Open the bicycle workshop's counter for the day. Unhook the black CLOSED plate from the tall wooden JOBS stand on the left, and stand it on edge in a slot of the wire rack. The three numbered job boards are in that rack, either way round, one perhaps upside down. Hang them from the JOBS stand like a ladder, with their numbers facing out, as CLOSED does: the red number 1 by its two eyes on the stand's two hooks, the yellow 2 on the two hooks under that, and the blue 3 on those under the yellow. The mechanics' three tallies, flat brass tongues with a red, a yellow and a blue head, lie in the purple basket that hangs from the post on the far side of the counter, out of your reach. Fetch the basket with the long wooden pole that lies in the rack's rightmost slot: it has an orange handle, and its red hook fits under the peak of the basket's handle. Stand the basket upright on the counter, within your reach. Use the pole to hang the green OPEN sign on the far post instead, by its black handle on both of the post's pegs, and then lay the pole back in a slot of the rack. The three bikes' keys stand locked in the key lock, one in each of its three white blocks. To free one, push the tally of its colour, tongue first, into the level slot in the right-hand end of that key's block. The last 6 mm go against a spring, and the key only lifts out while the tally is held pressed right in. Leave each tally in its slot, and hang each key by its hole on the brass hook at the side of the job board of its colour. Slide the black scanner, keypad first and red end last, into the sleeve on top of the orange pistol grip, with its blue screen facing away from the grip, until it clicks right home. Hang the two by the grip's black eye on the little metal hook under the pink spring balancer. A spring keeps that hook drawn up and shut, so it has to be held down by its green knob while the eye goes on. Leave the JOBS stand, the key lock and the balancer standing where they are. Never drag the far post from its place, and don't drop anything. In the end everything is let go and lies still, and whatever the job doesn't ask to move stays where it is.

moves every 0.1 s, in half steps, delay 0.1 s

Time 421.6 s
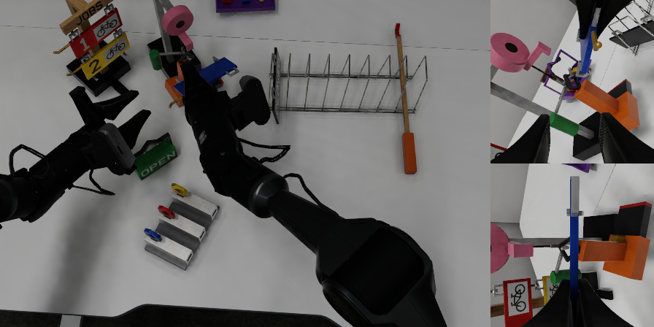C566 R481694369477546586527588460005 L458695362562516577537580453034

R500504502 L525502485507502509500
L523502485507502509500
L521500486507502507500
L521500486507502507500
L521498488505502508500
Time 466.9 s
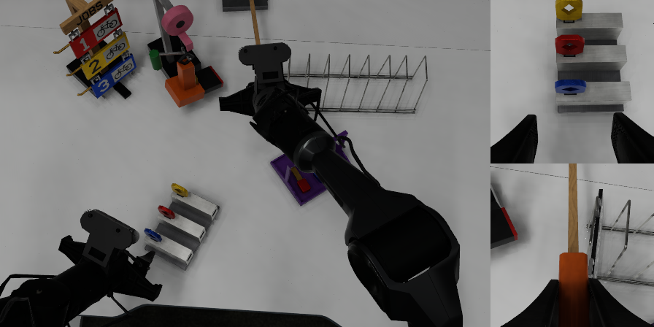C566 R510706372496576565600498508020 L456713304529579554588500453051

R547472451508502495490
R564478461508502497490
R573482472508500499490
R584486481508502501490
R587488486508502501490
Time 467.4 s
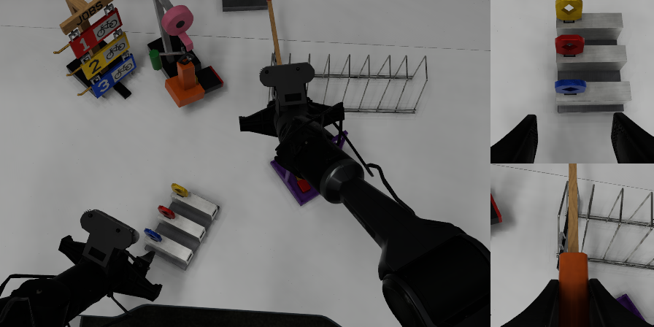C566 R520702363498573569600496508020 L456713304529579554588500453051

R585488489506502501490
R584490491506500501490
R582492491506500503490
R582494493506500501490
R582496495506500501490
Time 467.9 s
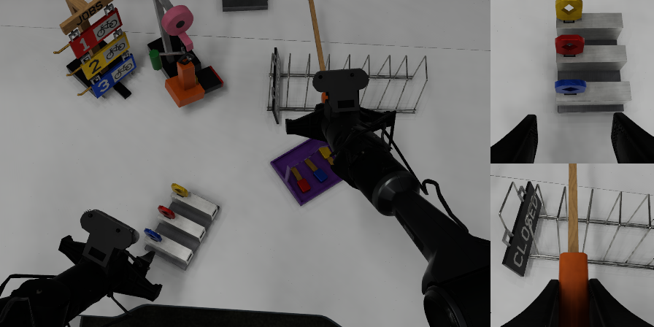C566 R538700361497569572600498506020 L456713304529579554588500453051

R582498497508500501490
R582500499508502503490
R582502499508502503490
R582502499508504501490
R582504499508504499490
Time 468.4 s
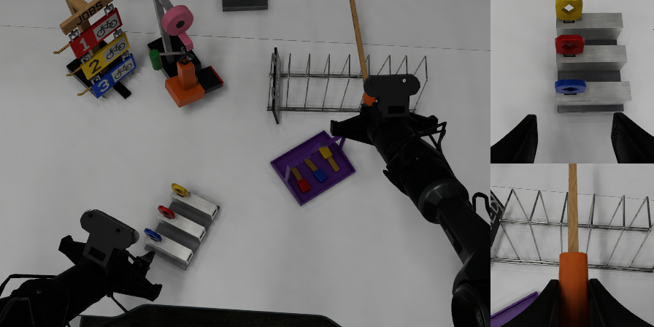C566 R556701361497566575600501503020 L456713304529579554588500453051

R580506497508504499490
R552504498506502499490
R546510497506502499490
R546514497504504500490
R546518497504504500490
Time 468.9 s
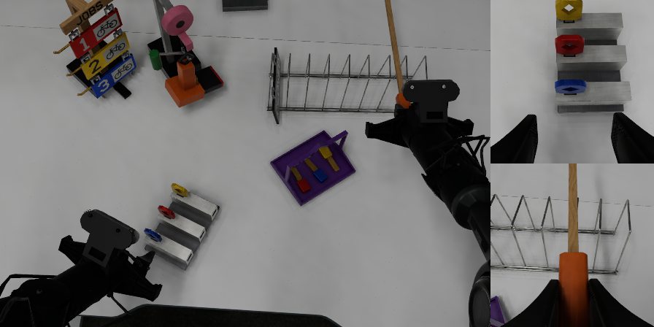C566 R569701361499562579600500501020 L456713304529579554588500453051

R534518498
R526520497
R522520498500504500490
R522520496
R520520496
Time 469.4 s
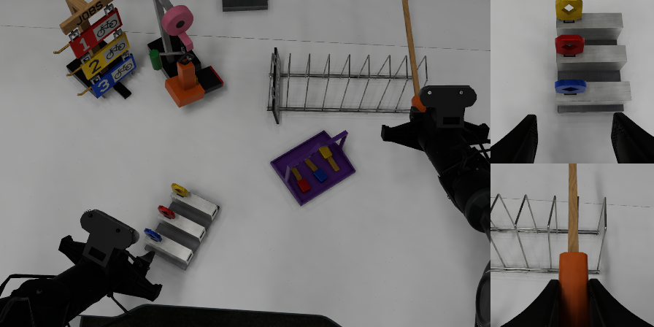C566 R576703360501560580600499499020 L456713304529579554588500453051

R518518496
R516516498500502502490
R516516498
R514516496500502500490
R510514497
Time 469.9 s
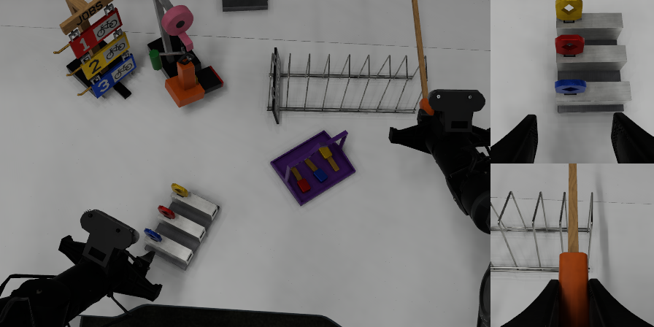C566 R580705360502560580600500498020 L456713304529579554588500453051

R504512498
R502510498
R500510498
R500510498
R502510498
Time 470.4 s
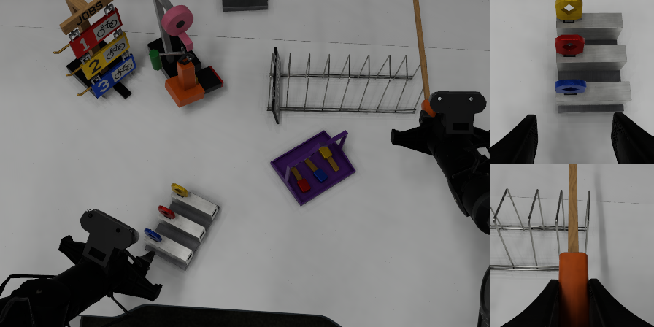C566 R580706360502559580600499498020 L456713304529579554588500453051

R500506500
R500504500
hold
hold
hold
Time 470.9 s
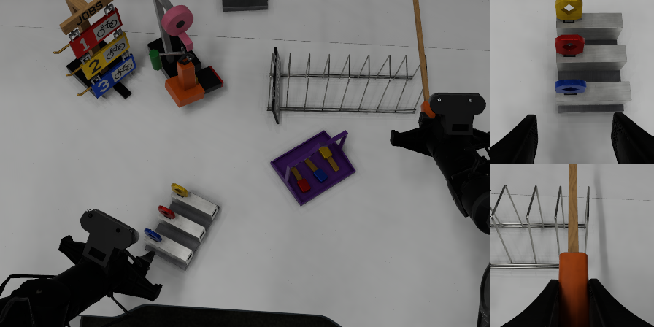C566 R581707360502560580600500497020 L456713304529579554588500453051

hold
R500526500
R500552502
R502574500
R502580500
R502576502
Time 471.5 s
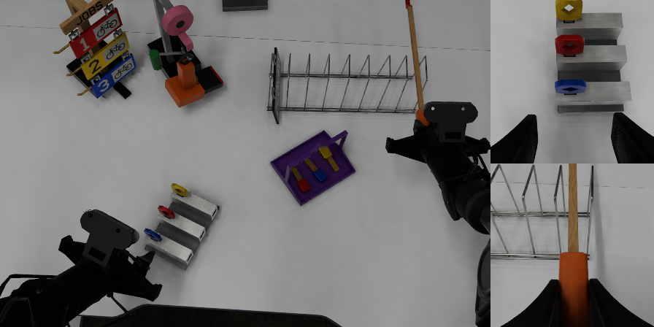C566 R580716360502561579600500498020 L456713304529579554588500453051

R504574504
R504572504
R504574502
R502560502
R502546502
